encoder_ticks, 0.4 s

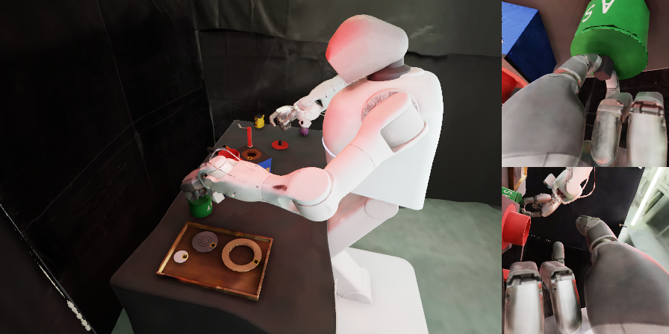R joints 74 -79 -13 113 -34 -8 23, 375 -140 221, -3 99 -11, -94 1 33, 34, tips -47 -73 198, -44 -116 198, -24 -78 95, -3 -79 90, 15 -86 80. L joints 56 -43 31 69 -106 17 -14, 593 247 80, 12 -23 -97, 95 30 4, 13, tips -43 83 192, -44 107 193, -26 77 97, -6 78 92, 12 85 81. Camera 159 968 784, 24 -78 -58, -95 -30 0
2889,1150,1900,3330,1666,1962,2304,34,-47,-73,198,-44,-116,198,-24,-78,95,-3,-79,90,15,-86,80,2686,1564,2403,2832,838,2241,1886,13,-43,83,192,-44,107,193,-26,77,97,-6,78,92,12,85,81

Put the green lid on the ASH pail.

2889,1150,1900,3330,1666,1962,2304,36,-46,-74,198,-44,-115,198,-24,-78,95,-3,-79,90,15,-86,80,2684,1566,2402,2831,837,2238,1886,29,-43,83,193,-44,107,193,-26,77,97,-6,79,92,12,85,81
